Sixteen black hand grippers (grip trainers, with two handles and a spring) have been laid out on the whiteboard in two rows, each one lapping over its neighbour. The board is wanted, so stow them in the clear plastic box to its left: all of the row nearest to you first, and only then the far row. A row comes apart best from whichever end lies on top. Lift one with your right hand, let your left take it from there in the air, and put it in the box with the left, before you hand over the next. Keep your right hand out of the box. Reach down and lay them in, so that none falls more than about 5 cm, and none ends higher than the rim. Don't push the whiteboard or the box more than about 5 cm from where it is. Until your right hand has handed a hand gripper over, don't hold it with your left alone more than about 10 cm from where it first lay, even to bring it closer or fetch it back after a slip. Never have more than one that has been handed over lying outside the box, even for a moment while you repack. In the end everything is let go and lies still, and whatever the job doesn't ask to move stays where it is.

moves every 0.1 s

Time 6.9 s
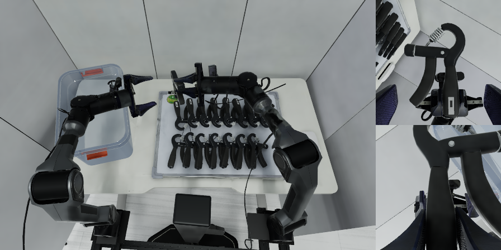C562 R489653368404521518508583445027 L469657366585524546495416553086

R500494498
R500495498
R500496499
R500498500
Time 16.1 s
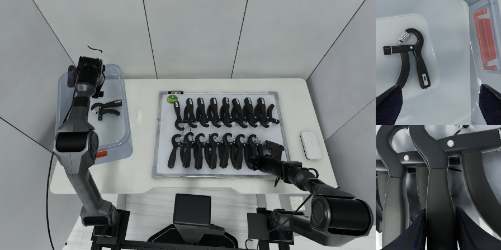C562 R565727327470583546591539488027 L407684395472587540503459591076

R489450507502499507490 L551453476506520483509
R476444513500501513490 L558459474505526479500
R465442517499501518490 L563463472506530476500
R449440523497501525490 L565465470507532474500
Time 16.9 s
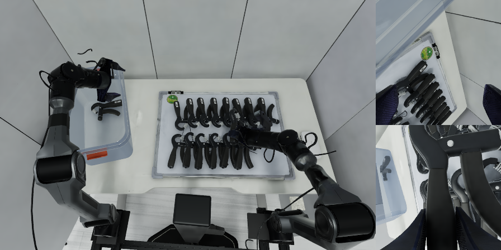C562 R540695341439566544566573482027 L437664381539576552526437573084

R428436529486498534490 L573478467514530468500
R428435528485496534490 L571480468514526466500
R428435527484495533490 L568479469515522465500
R429433527484493533490 L559479471514516468500
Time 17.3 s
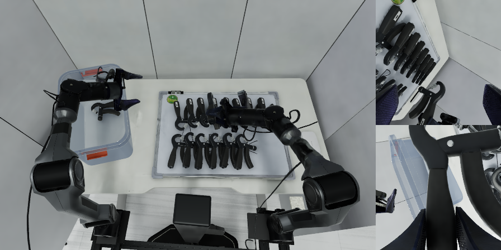C562 R518678353419547534538587469027 L455664373573551545518422559084

R429432526483491533490 L549478475513512472500
R436436522485490530490 L539478480511508478500
R443441517487489528490 L531478484509506483500
R457452509491490522490 L522479487507505488500
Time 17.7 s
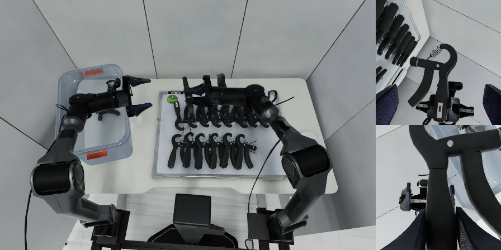C562 R495661365405522521510588454027 L465663368585529544502414552084

R469461503494491517490 L517479489506505492500
R483472498498494510490 L514480490505504494500
R492478494500496507490 L513481490504505495500
R496481493501497505490 L513481490503505495500
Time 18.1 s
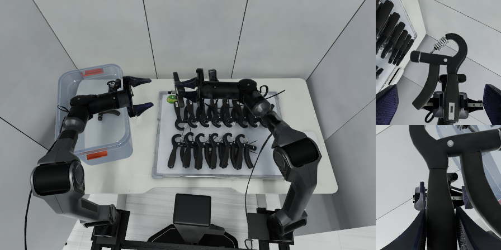C562 R489657367403515517504587451027 L466663368586527544501413550084

R497482493501497504490 L513481490503504495500
R497482492502497504490 L511484491503504496500
R498482492502497504490 L508488493502503497500
R498485493502497503490 L504494496
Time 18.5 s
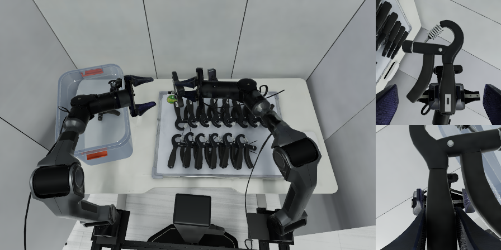C562 R489656367402513515503587451027 L469659366588522542499412548084

R499488495502498502490 L501498498
R500492497
R501495498
R501496499
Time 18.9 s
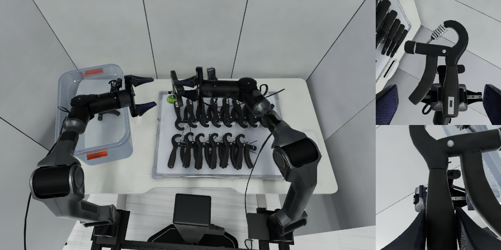C562 R489654366402511514503588452027 L469658366588522542499412548084

R501497499
hold
hold
hold
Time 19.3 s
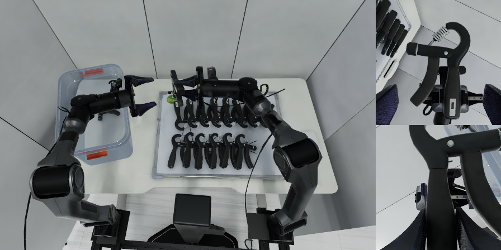C562 R489653366402511514503588452027 L469658366588522542499412548084

hold
L508501504500500501500
L516501507501500502500
L532503513501499503500
L543506519501498504500
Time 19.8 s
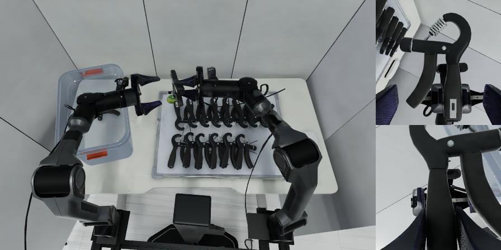C562 R489653366402511514503588452027 L476657366589523540502411545084

L546510523500497504500
L544512524499497503500
L530512520499497502500
L519511516498497501500
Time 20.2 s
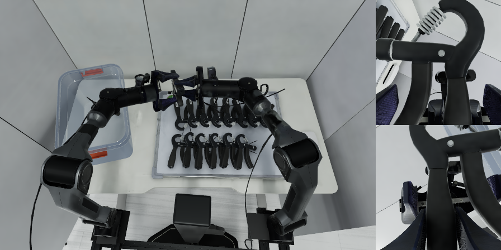C562 R489653366402511514503588452027 L489659370588525541505410544084

L509508511498497501460
L503506509499498501460
L501506507499498501460
R499503500 L500505506499498501460
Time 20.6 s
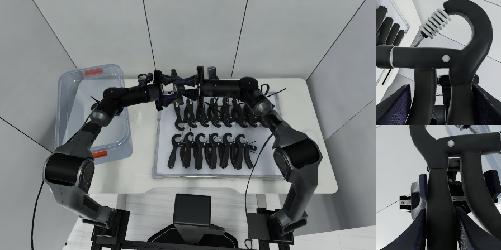C562 R489653366402511514503588453027 L492660372588525541505411544058

R499502500 L500505506499498501460
R499502500 L500505506499498501460
R499502500 L500505506
R498502499 L500504504
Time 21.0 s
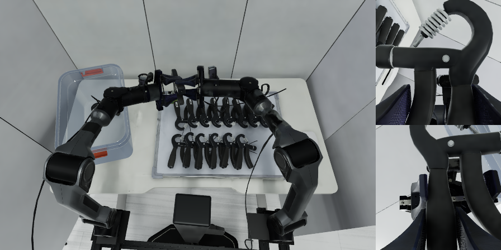C562 R489653366402511515503588453027 L492660372588525541505411544058

R498502499499500500521 L499504504
R497502499499500500521 L499504503
R498502499499500500517 L499504503
R501502502 L500498498
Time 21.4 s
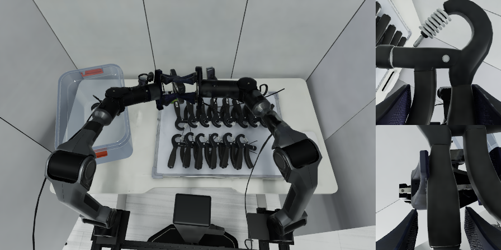C562 R488652365401510513503588452046 L491663375585527544505411546058

R503502504 L502495494
R503502503 L502495494
R502502503 L501495494
R501502502 L501495495
R501502502 L501496496
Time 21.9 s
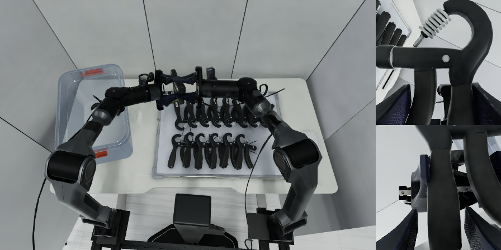C562 R488652365401510513503588452046 L492662374586527543505411546058

R504502501 L495496496
R508501501 L489496496
R516502498501500497500 L474497495498498504490
R523502494501500495500 L461499496496497509490
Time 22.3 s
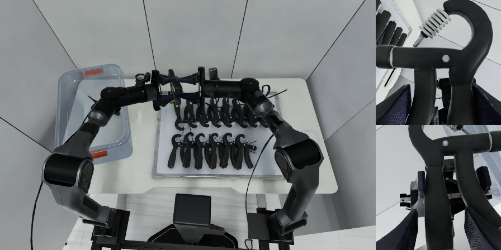C562 R491653365402512515503587451046 L487660372586528542507411546058

R530509486501500489500 L443503498492493517490
R535516479500500483500 L431506500489490523490
R540527472500501475500 L419508503486483529490
R543535468500503469500 L413511505484478532490
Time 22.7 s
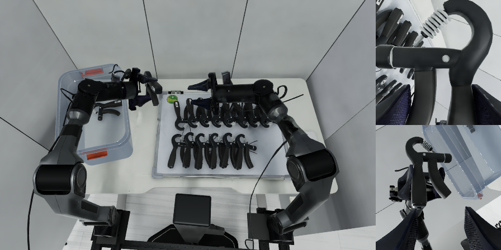C562 R503658358406530517519586452046 L466662372570554546523421557058

R545542466500504465500 L410515507483473533490
R548546467501506462500 L408518508482469533490
R550547469504506461500 L409522508482466533490
R551547471506506461500 L410524509483463532490
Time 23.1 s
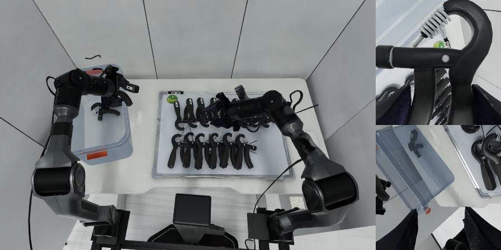C562 R518672345427565520550571451046 L438666373529583548528445579058

R551546471508505462500 L414530510484463531490
R551544471509503463500 L419532509485464530490
R551542472511501464500 L434540509486470525490
R551541473512499464500 L446547508486475520490
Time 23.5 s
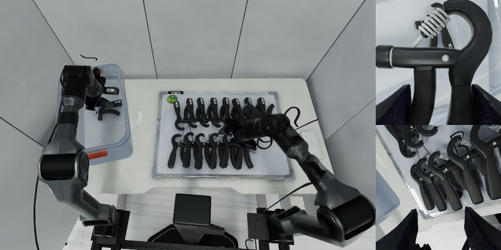C562 R534686333459587526575549455046 L414677375485593534509467594058

R550538475514495466500 L463562507484482512490
R549536477516493468500 L475573505482487506490
R541528482516491473500 L483582503481490502490
R534522487515491478500 L486587501480491500490
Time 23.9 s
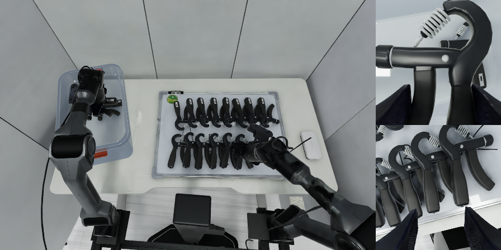C562 R549698323488593535592524468046 L407700376475596511497487599058

R523514494512492485500 L487584500483492500490
R516509498509494490500 L487579500485493500490
R507503501506496495500 L489564502491494500490
R502500503504498498500 L491553503494496501490
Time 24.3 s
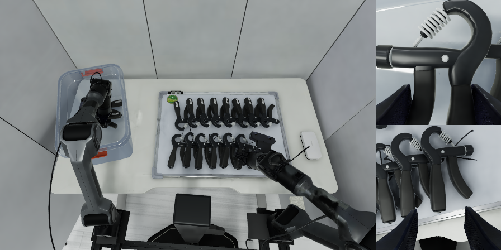C562 R554702320496591541596515475046 L405722374476597492490505599058

R500498504503499499500 L493537505498498501490
R499498504503499499500 L494527505
R499498504 L494518505
R500498503 L494514504
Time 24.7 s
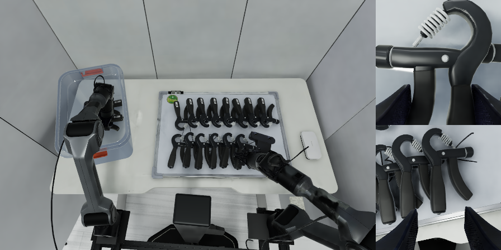C562 R554701321497591542596515476046 L405731375476597491488507599058

R500499503 L494512502
L494510501
L495510500
L495510500
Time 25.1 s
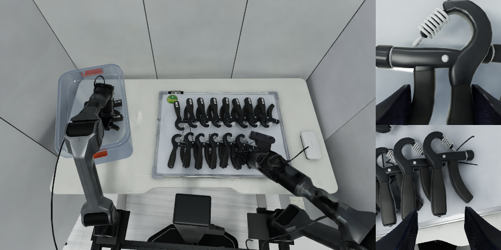C562 R554701321497590544596515477046 L405731375476597491488506599058

L495510500
L495509500
L495509499
L495508499
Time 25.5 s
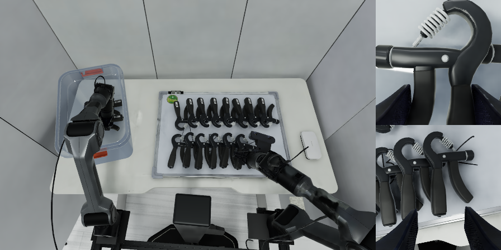C562 R554701321497590544596515477046 L405732375476597491488506599058

L495508499
L495508499
L495507500
R499508500 L498504500
R497515502 L500500500
R494531504500499498500 L500500500500500500520
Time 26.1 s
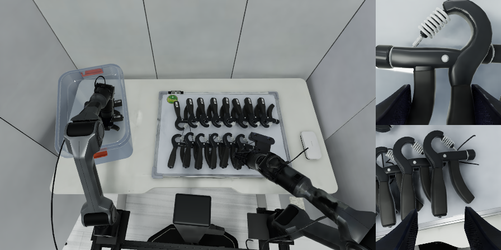C562 R554702321496590544596516477046 L405732375475597491488506599058

R491543506500498497500 L499499500500500500520
R490553507499497497500 L499499501500500500515
R490556508499497498500 L500498500
R492547509 L501495501
